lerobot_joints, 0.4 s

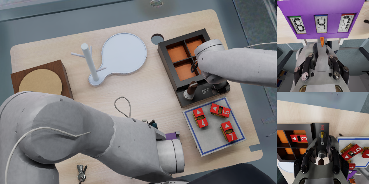R joints 20 -55 -54 -96 159 35 -57, 423 -300 74, 5 -32 -95, -99 -13 -1, 29. L joints -23 -101 38 -114 -120 37 13, 195 -24 90, 0 0 -100, -6 -100 0, 26. Camera 128 39 1029, 32 -7 -95, -21 -98 0
{"right_j1.pos": 20.0, "right_j2.pos": -55.0, "right_j3.pos": -53.8, "right_j4.pos": -95.5, "right_j5.pos": 158.6, "right_j6.pos": 35.1, "right_j7.pos": -57.5, "right_grip.pos": 23, "left_j1.pos": -23.3, "left_j2.pos": -100.8, "left_j3.pos": 38.0, "left_j4.pos": -113.9, "left_j5.pos": -120.4, "left_j6.pos": 37.3, "left_j7.pos": 13.4, "left_grip.pos": 20}

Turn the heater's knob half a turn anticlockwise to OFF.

{"right_j1.pos": 18.1, "right_j2.pos": -55.4, "right_j3.pos": -53.8, "right_j4.pos": -94.0, "right_j5.pos": 157.3, "right_j6.pos": 34.7, "right_j7.pos": -56.3, "right_grip.pos": 17, "left_j1.pos": -23.3, "left_j2.pos": -100.8, "left_j3.pos": 38.0, "left_j4.pos": -113.9, "left_j5.pos": -120.4, "left_j6.pos": 37.3, "left_j7.pos": 13.4, "left_grip.pos": 21}
